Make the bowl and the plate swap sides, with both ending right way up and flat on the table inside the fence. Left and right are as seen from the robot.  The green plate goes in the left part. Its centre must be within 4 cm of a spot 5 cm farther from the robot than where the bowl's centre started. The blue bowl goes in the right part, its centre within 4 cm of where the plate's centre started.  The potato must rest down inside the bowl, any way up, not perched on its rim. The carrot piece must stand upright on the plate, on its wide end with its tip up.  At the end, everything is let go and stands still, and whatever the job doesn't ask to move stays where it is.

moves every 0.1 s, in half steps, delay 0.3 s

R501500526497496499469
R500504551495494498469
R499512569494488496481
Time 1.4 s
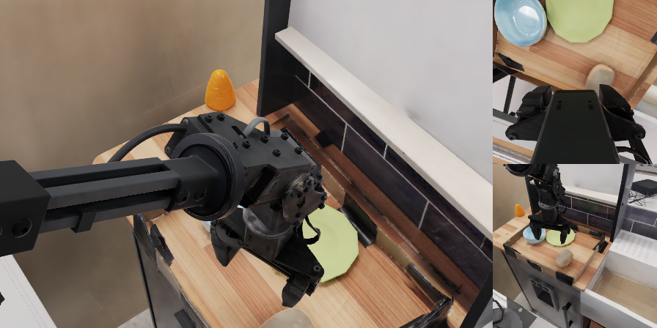C551 R503631328494599510417489555056

R495524571490486498500
R496524566490488498500
R494520549493490499500
R495526536494490501500
R497530526494494501500
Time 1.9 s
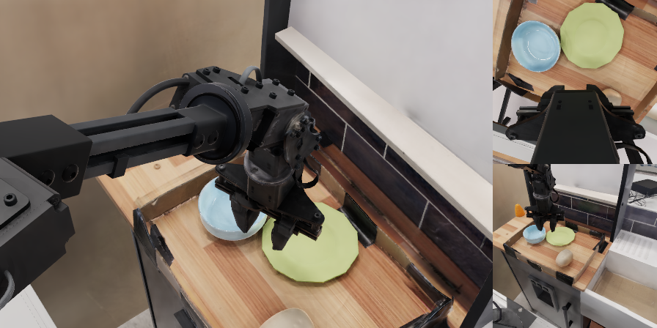C551 R504632342498600507414495551026

R497530521494496501500
R495524518494496501500
R499520516
R498518514498496501500
R500516513
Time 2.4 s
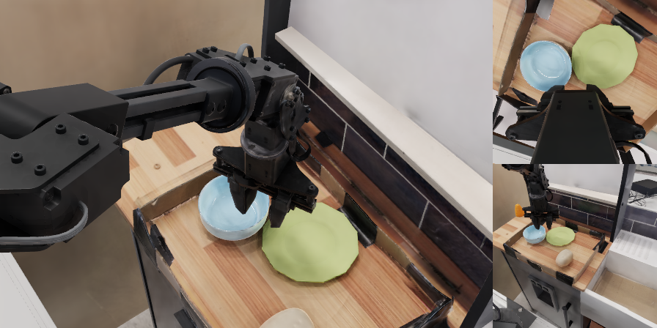C551 R503637349499600502411498546026

R500518513497498499500
R500518513
R498514510
R497510504
R498508501
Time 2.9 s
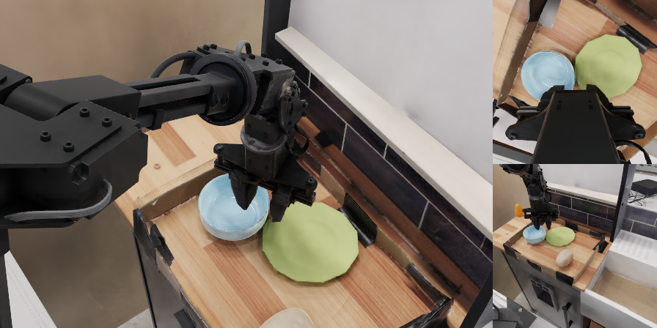C551 R504639352500600501411500545026

R498508501
R498506501
R498506501
R500504500
hold
hold
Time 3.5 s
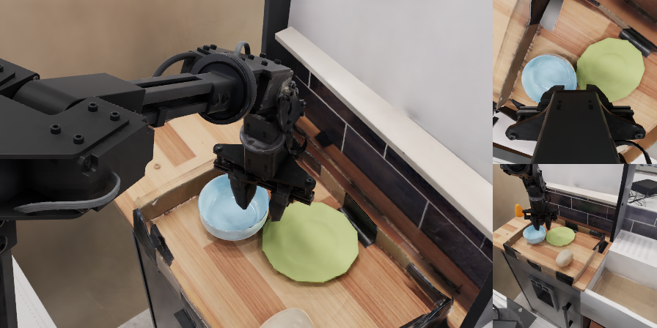C551 R504640352500600501410500545026

hold
R498518496
R497534493
R496538491
R493538490
R495524494496498502474
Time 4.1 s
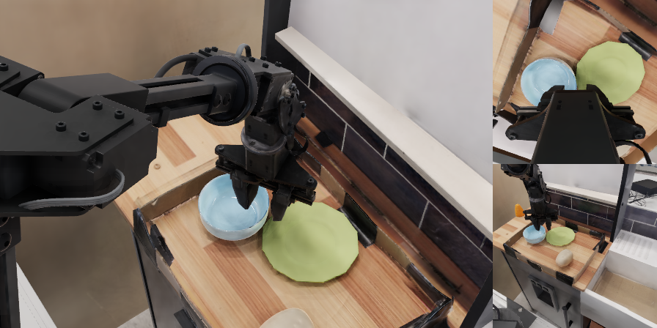C551 R504642353502600503411500545026

R495510494496498502474
R496502495498498501486
R496502495
R497502495
R497502495
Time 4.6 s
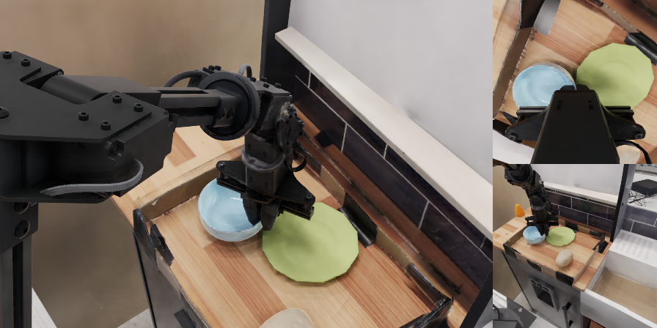C551 R504647353501600502410500545004

R501484497
R506466499
R507452501
R509446500
R511460504
R509480505
R508492503
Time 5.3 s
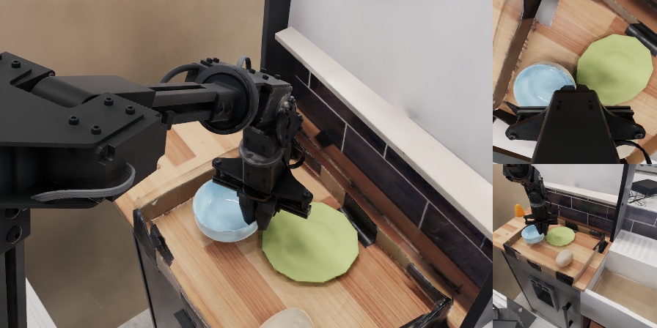C551 R503642351499600499410499544004

R507492501
R507492501
R507492501
R505494502
R504496500
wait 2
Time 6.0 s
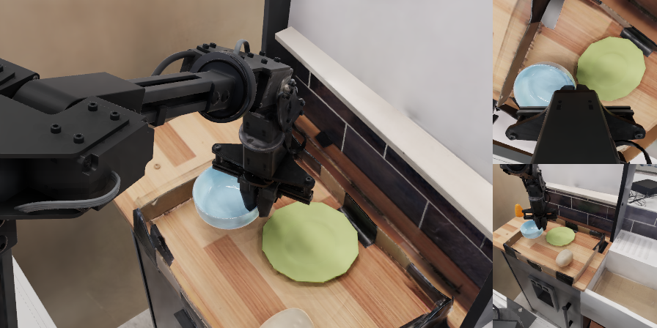C551 R503640352500600500410500544004

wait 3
R491504476
R482508453
R480514448
R483520455
R488520464
R490518469
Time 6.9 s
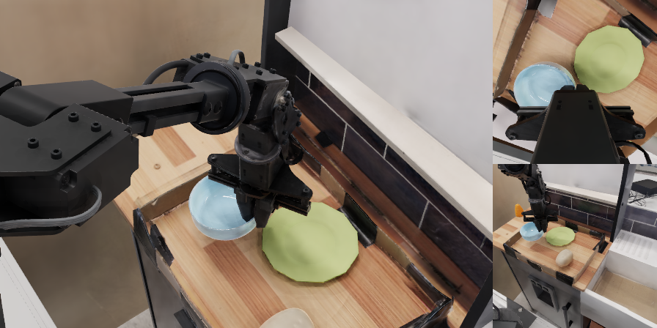C551 R502640346500600501410500544004

R492514477
R491512480
R494508487
R494512492
R494516496
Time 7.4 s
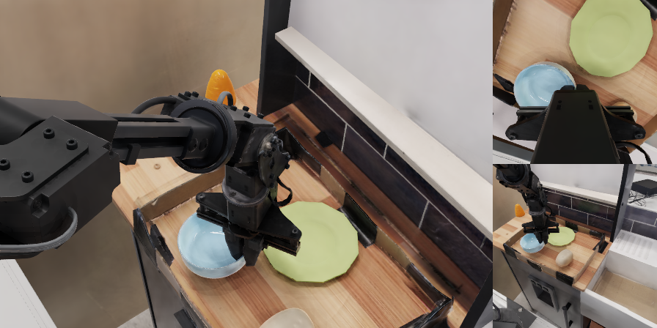C551 R500644340500600500410500544004

R494518496
R494520496
R492514497499502503515
R491512495497502504515
R494508496499500503511
